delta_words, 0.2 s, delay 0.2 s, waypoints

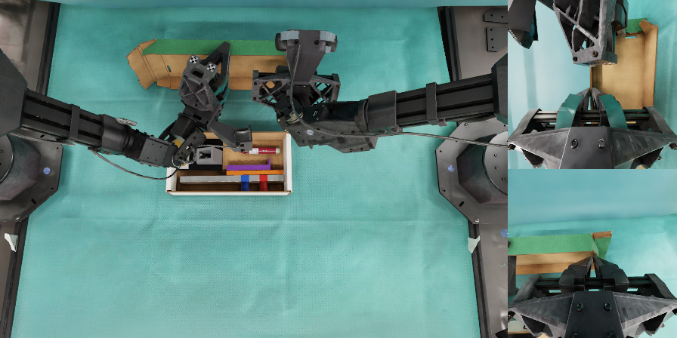R 86 621 324, 1 62 78, 100 1 -3, 0. L -37 560 321, 45 1 89, 1 100 -2, 2. Camera 684, 2 98 20, 100 -2 0

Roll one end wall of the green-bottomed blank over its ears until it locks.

R right 1 near 2 tipaway 0 open 26 L right 1 down 4 near 5 cw 1 tipleft 1 close 2
